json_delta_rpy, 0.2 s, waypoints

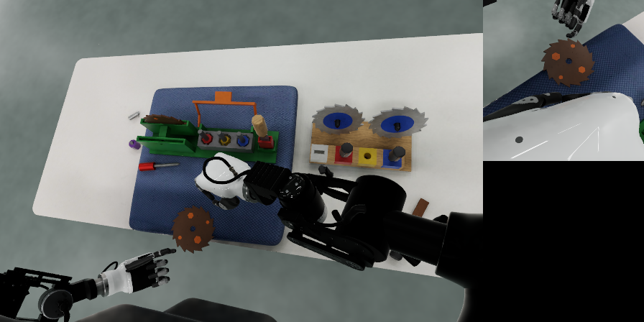R 273 58 161, -48 44 -76, 57 81 11, 0, tips -36 136 215, -32 151 203, -40 120 159, -60 125 150, -80 130 142. L 146 179 52, 70 -71 -1, -1 1 -100, 23, tips 36 126 222, 32 165 208, 41 123 159, 61 128 151, 82 135 145. Camera 228 -136 745, 22 23 -95, 14 -97 -20

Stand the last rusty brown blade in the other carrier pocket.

{"right": {"position": {"x": 0.1, "y": 0.2, "z": -0.1}, "rotation": {"roll": 0.1, "pitch": 0.0, "yaw": -0.2}, "thumb": {"thumb_x": 0.3, "thumb_y": -0.4, "thumb_z": 0.3}, "index": {"index_x": 0.0, "index_y": 0.8, "index_z": 0.2}}, "left": {"position": {"x": 3.8, "y": -3.3, "z": -1.0}, "rotation": {"roll": 0.0, "pitch": -0.1, "yaw": 0.0}, "grip": 0.30, "thumb": {"thumb_x": 0.0, "thumb_y": 1.3, "thumb_z": -0.4}, "index": {"index_x": 0.1, "index_y": -1.1, "index_z": -0.1}}}
